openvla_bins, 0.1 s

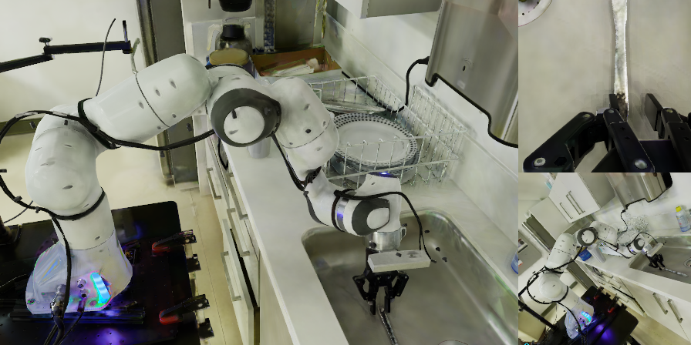R 302 338 1167, 4 97 22, -99 7 -12, 33. Camera 848, 0 -80 -60

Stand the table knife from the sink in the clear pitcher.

128 128 128 128 128 128 96
